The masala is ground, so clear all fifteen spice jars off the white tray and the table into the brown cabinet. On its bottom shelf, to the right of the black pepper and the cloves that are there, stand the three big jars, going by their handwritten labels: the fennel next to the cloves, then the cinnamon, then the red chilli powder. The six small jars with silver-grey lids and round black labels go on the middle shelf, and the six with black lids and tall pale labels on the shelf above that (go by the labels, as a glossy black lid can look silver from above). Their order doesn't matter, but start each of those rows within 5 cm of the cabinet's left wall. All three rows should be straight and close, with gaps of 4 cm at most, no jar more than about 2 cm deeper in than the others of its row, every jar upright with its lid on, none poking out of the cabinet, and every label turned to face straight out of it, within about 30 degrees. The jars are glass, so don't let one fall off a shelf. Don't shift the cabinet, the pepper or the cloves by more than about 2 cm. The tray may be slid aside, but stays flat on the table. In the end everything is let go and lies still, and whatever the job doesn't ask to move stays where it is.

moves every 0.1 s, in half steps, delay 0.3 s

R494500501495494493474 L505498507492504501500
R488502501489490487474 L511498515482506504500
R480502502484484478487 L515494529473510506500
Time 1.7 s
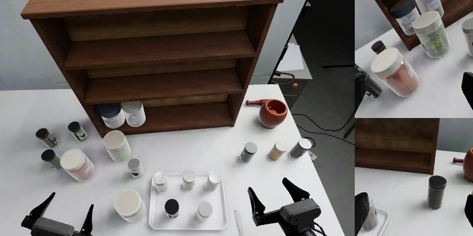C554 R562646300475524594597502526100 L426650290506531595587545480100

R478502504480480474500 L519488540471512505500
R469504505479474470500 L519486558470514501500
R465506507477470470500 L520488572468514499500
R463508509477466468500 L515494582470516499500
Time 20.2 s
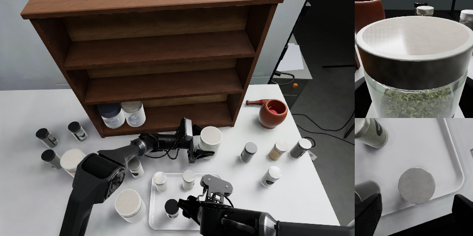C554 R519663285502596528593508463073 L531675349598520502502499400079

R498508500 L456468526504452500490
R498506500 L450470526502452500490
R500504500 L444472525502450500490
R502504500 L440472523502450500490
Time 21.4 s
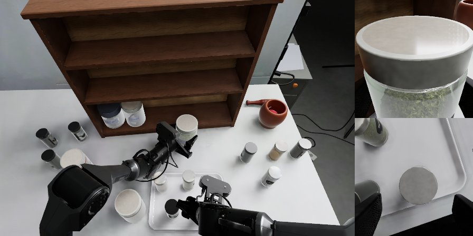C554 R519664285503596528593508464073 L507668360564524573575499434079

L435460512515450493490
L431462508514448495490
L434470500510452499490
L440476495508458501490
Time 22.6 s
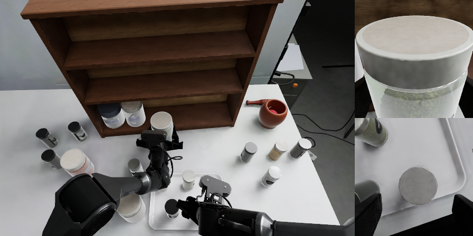C554 R519664285503596528593508464073 L485666361509520598600498491079

L488480503508492505490
L489480507508494505490
L493478507508496503490
L495478508508498503490
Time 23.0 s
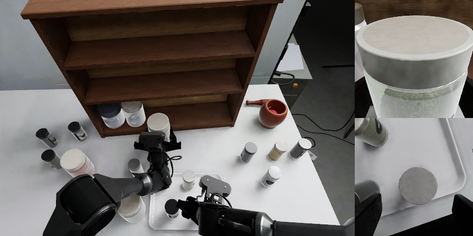C554 R519664285503596528593508464073 L482666360502522598600498498079

L497476508510498501490
L497476508510498503490
L497476508508498501490
L497476508508498501490
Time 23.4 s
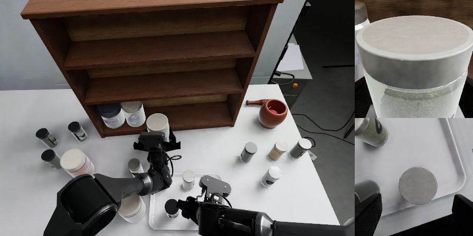C554 R519664285503596528593508464073 L481667360501522598600499499079

L497480506508498501490
L498484504
L498490502
L500496500
L502498500
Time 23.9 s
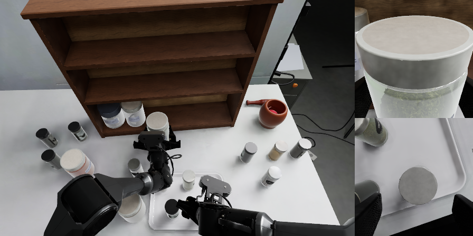C554 R519664285503596528593508464073 L481665361500519598600500500079

hold
R501518506498500496500 L502496518
R505536512495500493500 L503496536
R505546516495500491500 L504498551
R505546516495500491500 L501508556
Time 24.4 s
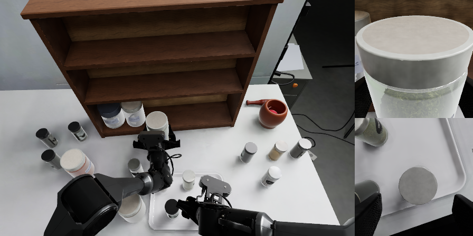C554 R519665285503596528593508464073 L481664361499518598600500501079

R503540512495500493500 L499514556496504504490
R503532510 L501516556496504504490
R503526510498500498487 L503516554496504502490
R503522508498500498487 L503516554
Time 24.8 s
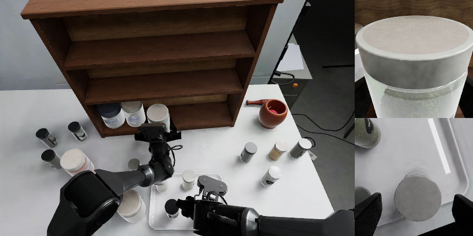C554 R519672287507597525593503463073 L481662369499516599600499501079

R501514506498500498488 L501516554
R502506504500500500493 L501516554
R502502504500500500492 L502516548
R502500504500500500494 L502516540
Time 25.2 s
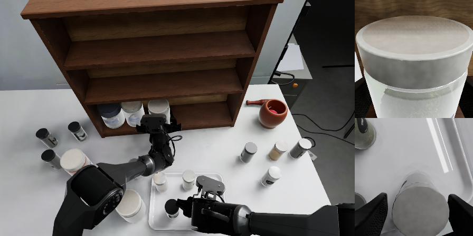C554 R519676288509597524593501463059 L482662378500516599600499500079

R502500504500500500460 L501520528
R500500504500500500460 L500522520
R500500502500500500460 L501526514
R500500502500500500460 L501528510
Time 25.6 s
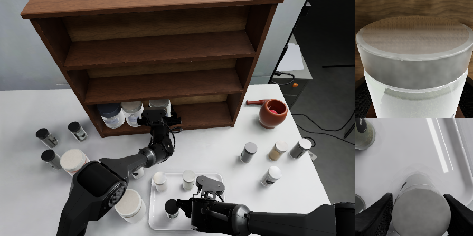C554 R519677289509597524593501464046 L482663386500516599600499500079

R500482502500500500460 L501522506
R500464502 L502516504
R502458504 L500512504496502500516
R499454506500500502490 L500510504498502500516
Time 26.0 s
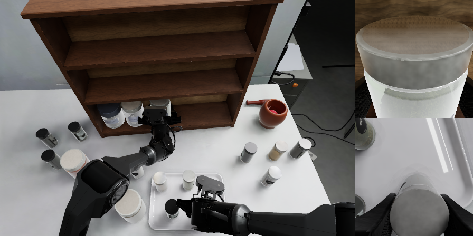C554 R519677289509597524593500464043 L482666387500517599600500500079

R506452527498494502490 L500510504498502500513
R512450545496488502490 L500514502
R516450564496482502490 L499512494
R516454570496478502490 L499510486
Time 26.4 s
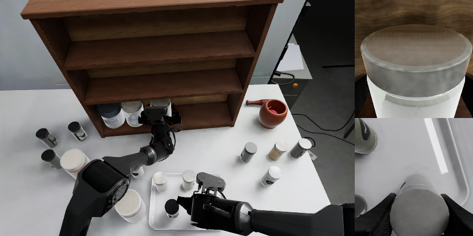C554 R520673290510597524594499465043 L482666388501516599600500499093

R516460574496474504490 L500506476
R513462575496472504490 L501502468
R509468579496468504490 L500496458
R503476581498466504490 L503494448
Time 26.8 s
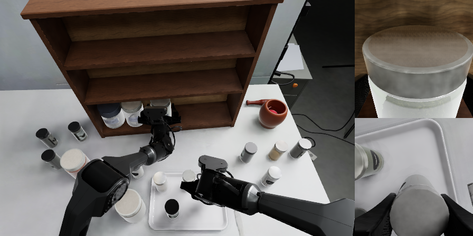C554 R524667301508597522597498474043 L481666388500516599600500499093

R499486582498466502490 L506496438
R493490584500466504490 L504498436
R484494585502466504490 L504498434
R478496586503466506490 L502498434
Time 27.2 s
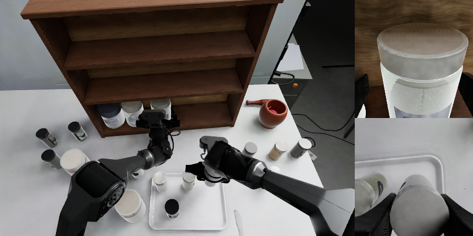C554 R527664315504598520600498491043 L480665382500517599600500500093

R470500588505466509490 L499498444496498500500
R468504588507468509490 L496498455
R464510585509470509490 L478490472488492497500
R462514583509472507490 L461482483482488496500
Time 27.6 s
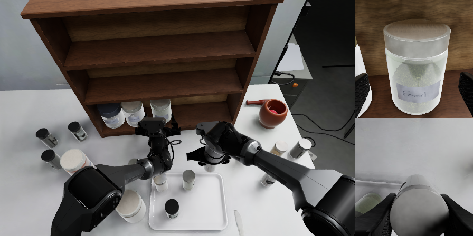C554 R527665328501598519600497509043 L481663373501517599600501499093

R464518571509476507490 L463476485478494496500
R466518561509480507490 L474478482478500496500
R472518540509488507490 L489468469484512497500
R478514524507494507490 L502462458488518495500
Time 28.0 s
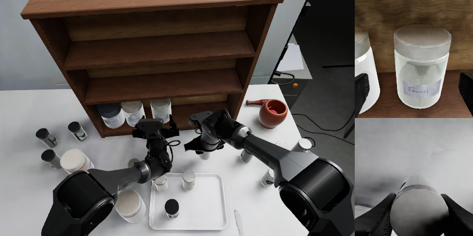C554 R523670341496598520597499526043 L479659369498521598600498502093

R483506515505498507490 L508468461492518495500
R487506509505500507490 L509470469498516496500
R490506505503500506490 L508474477502512496500
R490506503 L506476480504510496500
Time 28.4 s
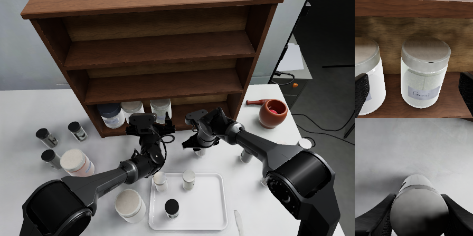C554 R521675346494597522595499532043 L477652366502526597600495499093

R490506503 L505482484505508494500
R488500503 L505492486500506496500
R490496503 L503496488500506496500
R490496501 L501498490
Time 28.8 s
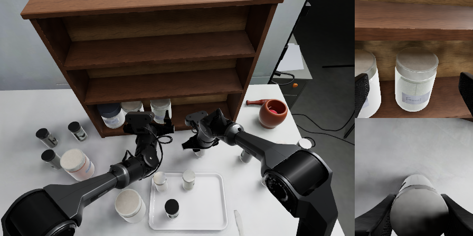C554 R521678347493597523594499533043 L478644363510522597599491492093

R490496501 L501496490500504496500
R490496499 L501496492
R490494501 L501496492500504496500
R492496501 L499498492
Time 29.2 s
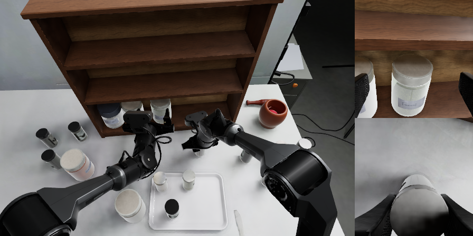C554 R520678348492597523594500533043 L479640362512519597599489490093

R494496499 L499504492
R494496499 L499510492
R496496500 L501512492
R498496500 L501514492
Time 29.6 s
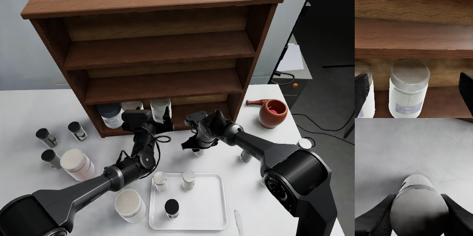C554 R520678348492597523595500533043 L479638362514517598598487489093

L499514494
L501512494
L500506496
hold
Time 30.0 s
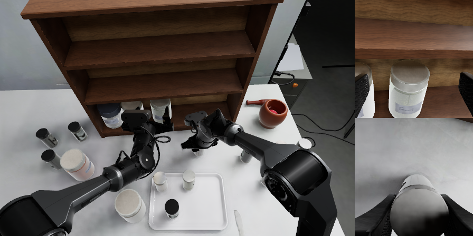C554 R520678348491597523595501532043 L479638361514517597598487488093

hold
hold
hold
R500496500500500500532
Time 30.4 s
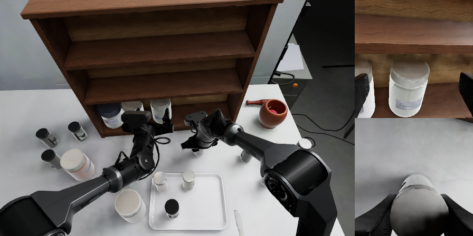C554 R520678348491597523595501532043 L479639361515519597598487488093

R500496500500500500532
R500496500500500500527
R500498500500500500507
R502484496502500500500
R503470492504500500500
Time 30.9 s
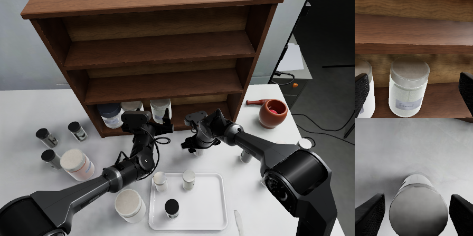C554 R520678348491597523595501532070 L479639361515519597598487488093

R505452486508500503500 L510506501506508503481
R510444479508500505500 L522512502510516505481
R518442476508500503500 L534522501513526507490
R526444478508502503500 L540530500513532511500
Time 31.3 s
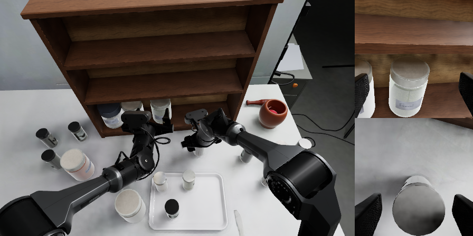C554 R519674348489596526595502532073 L479639361515518597598487487089

R542446480506506503500 L540536498511534511500
R558448481504508500500 L539534495507534509500
R566454484504510500500 L535530495505532509500
R570452482504510500500 L537532493505534509500
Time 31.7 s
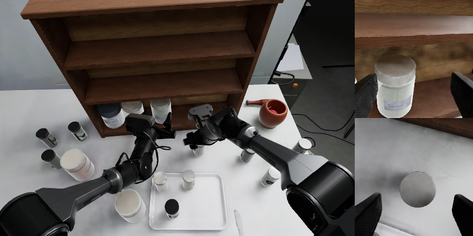C554 R521663345485593532595504532073 L484642360528514595596492472076

R568450482506510501500 L537538491503536508500
R554462485504508500500 L531534491503530506500
R549466486504506500500 L533534491503534506500
R550468484504506500500 L535534491503540506500
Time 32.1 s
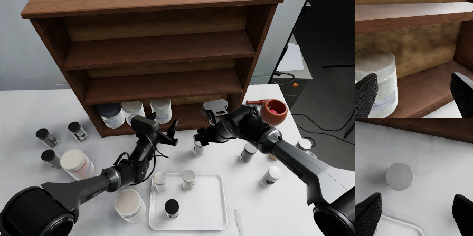C554 R528654344485592537596504528073 L489647359543514589590496457076

R548470484504506500500 L539536489501546506500
R543474486502506500500 L541534490501548506500
R529490489 L543526492504550504500
R519502492 L543520494506550503500
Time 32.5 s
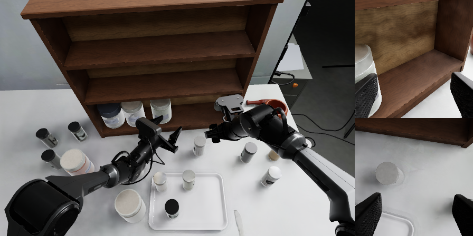C554 R536645342485589542597505524073 L494653357559516579580500441076

R511510493 L541520492504550502500
R509512495 L539522487504552502500
R507510495 L533524485502552504500
R506510497 L530528483500552504500
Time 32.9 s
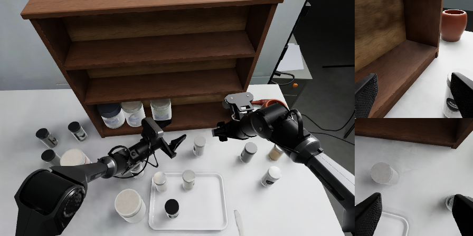C554 R541640341485588545598505521073 L500660355579520558559503419076

R506508497 L526532480498550504500
R504506498 L522534478495550506500
R502504498 L516524483496534502500
L511522485496530502500
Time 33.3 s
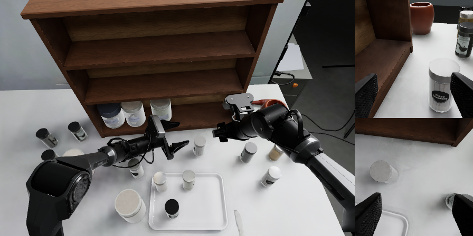C554 R541641340486588544598505521073 L504664353590522538538505407076

L511520485496526502500
L509520487496526502500
L507518489496520502500
L509514491496516502500
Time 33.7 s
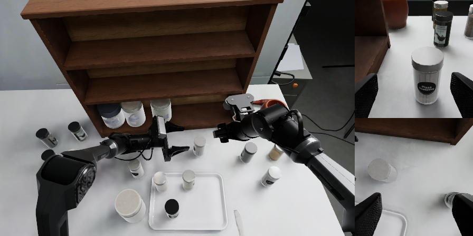C554 R542642340486589544598505521073 L507669351595526517517504401076

L509514493496514500500
L511512493496514500500
L513514493498514500500
L510510495498510500500
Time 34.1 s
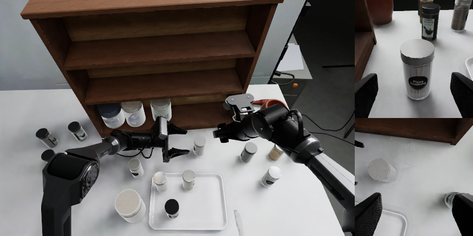C554 R542642340486589544598505521073 L508672349596529505505502400076

L506506497498506498500
L504502498
L504500498
L504498498
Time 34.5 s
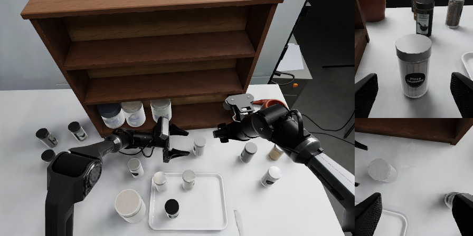C554 R542642340486589544598505521073 L508674348595530500500501400076

L504498500
hold
hold
hold
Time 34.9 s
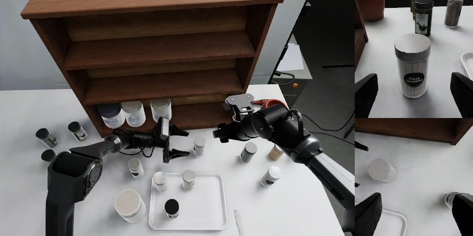C554 R542642340486589544598505521073 L509674348596529499499501400076

hold
hold
R487508491500494498500 L516510501
R476516480502490498500 L530520501
